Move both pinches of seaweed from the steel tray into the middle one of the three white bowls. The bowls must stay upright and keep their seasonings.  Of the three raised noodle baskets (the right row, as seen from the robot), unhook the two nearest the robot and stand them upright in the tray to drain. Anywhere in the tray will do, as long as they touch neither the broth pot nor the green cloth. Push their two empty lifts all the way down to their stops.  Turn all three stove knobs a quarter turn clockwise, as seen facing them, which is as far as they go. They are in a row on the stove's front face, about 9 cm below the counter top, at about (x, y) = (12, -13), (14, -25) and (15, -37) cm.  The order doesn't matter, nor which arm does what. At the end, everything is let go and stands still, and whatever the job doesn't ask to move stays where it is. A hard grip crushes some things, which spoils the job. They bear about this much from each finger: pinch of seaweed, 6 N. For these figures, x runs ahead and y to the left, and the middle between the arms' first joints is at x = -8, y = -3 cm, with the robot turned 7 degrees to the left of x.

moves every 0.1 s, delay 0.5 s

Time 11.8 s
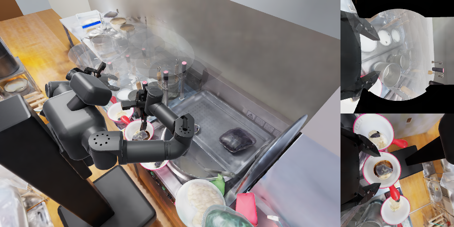C549 R455729430476597493463498593096e513664357 L410732525578558523527501404109e329716437

R584507521509502486500e497520491
R589513507505504485500e496519490
R588519492501505485500e496519489
R583523479497504486500e496517489
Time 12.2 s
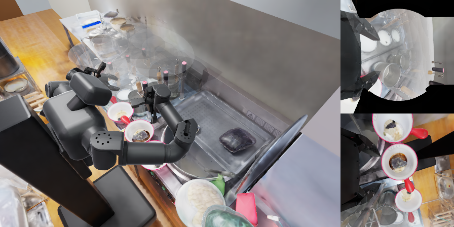C549 R476728447487598513460483590096e513669356 L410732525578558523527501404109e329716437

R572525471495504489500e496515490
R558523469494504491500e496513491
R542519472494503494500e497510494
R524512483496502497500e498505497
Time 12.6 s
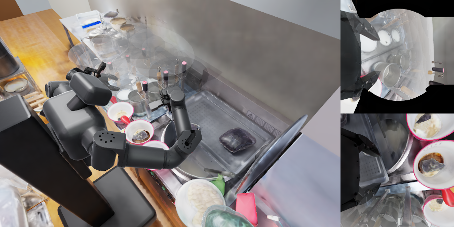C549 R512732451511597521459485590096e512676352 L410732525578558523527501404109e329716437

R509505494e499502499
hold
hold
hold
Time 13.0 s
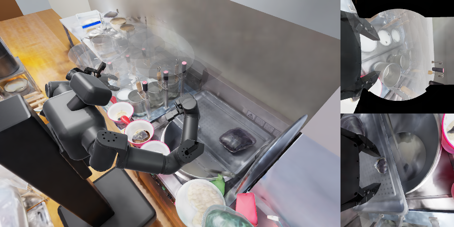C549 R537741439526596512461498592096e510681349 L410732525578558523527501404109e329716437

hold
R501500502500493500500
R502501504500485500500
R504502504500484499500
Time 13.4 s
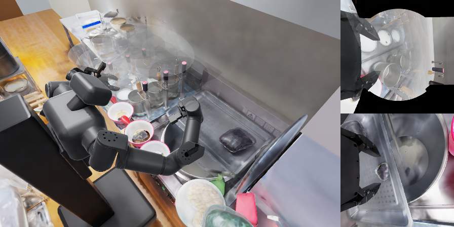C549 R540742437527596511463500593096e510682349 L410732525578558523527501404109e329716437

R503504504500485499500
R501508503500492500500
R501511502
R499514501
R498515500
R499514500
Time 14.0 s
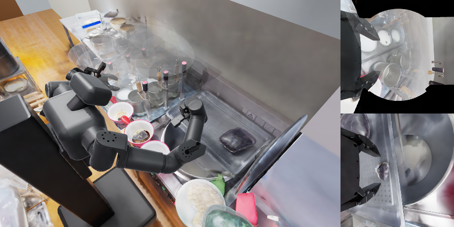C549 R540744438524596517443500582096e511680350 L410732525578558523527501404109e329716437

R499514501
R499509501500500500473
R498503501500500500473
R498500501500500500479
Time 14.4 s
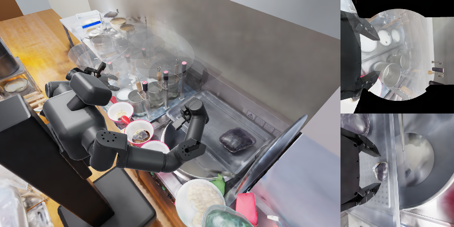C549 R541749439524596517442500581096e511680351 L410732525578558523527501404109e329716437

R499500501500500500492
hold
hold
hold
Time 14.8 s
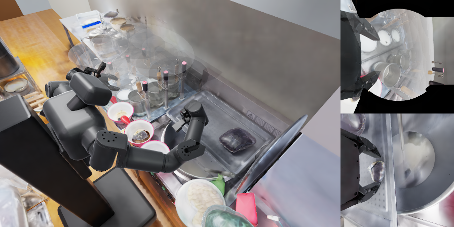C549 R541752439524596517442500581076e510681351 L410732525578558523527501404109e329716437

hold
R499496500
R499492500
R501475500
R503459500
R505447501
R504444501
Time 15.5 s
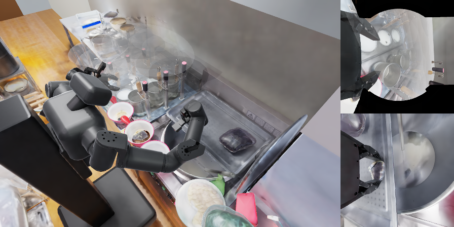C549 R540752439524596517442500581069e510680351 L410732525578558523527501404109e329716437

R504464501
R504487501
R502499498
R502499498
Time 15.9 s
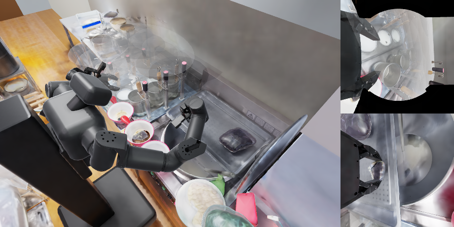C549 R539736439523596516442500581069e512677351 L410732525578558523527501404109e329716437

R502499498
R502499498
R501499499
hold
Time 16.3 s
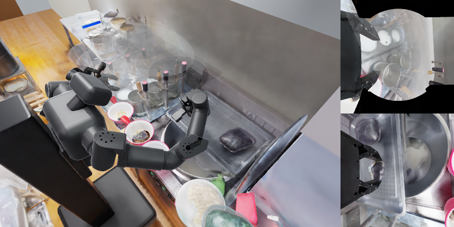C549 R540730439524596517442500581069e513674351 L410732525578558523527501404109e329716437

hold
R490499505500495500500e500499502
R461499516500484500500e499499508
R421500527500470500500e497499516
R386502526498458500500e495498523
R368505509496450500500e494497528
R364509487495447501500e493496528
